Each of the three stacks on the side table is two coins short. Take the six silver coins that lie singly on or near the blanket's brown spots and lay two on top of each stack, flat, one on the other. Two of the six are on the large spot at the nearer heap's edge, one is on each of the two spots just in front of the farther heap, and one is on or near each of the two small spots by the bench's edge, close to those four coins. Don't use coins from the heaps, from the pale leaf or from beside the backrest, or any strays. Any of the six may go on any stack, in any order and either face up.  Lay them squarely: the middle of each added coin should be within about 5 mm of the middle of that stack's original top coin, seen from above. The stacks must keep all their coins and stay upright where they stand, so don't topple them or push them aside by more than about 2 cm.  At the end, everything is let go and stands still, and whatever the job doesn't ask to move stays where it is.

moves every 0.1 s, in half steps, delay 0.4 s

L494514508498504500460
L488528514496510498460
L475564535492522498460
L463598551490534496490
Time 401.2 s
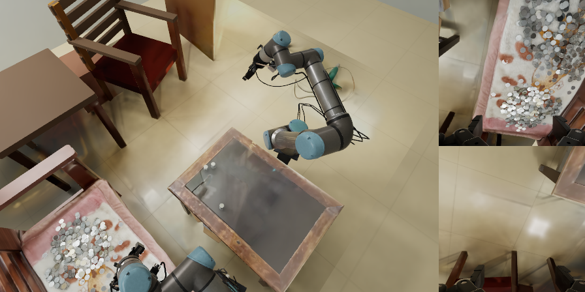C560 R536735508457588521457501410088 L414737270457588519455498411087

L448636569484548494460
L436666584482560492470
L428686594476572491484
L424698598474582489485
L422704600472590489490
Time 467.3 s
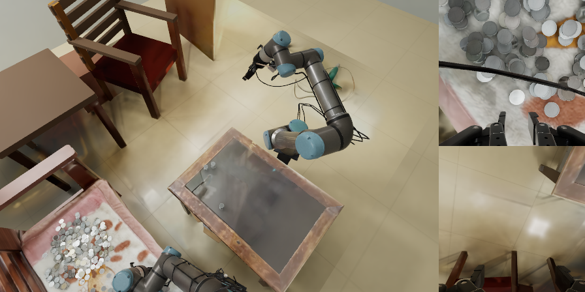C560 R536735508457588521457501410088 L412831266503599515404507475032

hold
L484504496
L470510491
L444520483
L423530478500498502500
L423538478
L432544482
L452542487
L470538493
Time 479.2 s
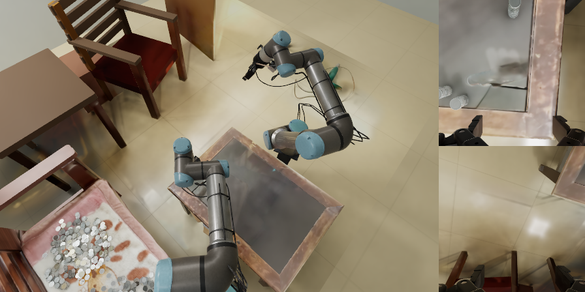C560 R536735508457588521457501410088 L461785374500600499439499421087

hold
hold
hold
hold
hold
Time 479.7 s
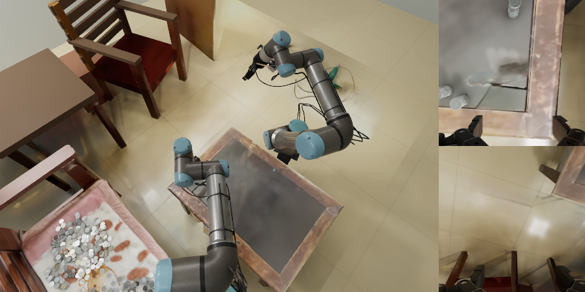C560 R536735508457588521457501410088 L461785374500600499439499421087

done
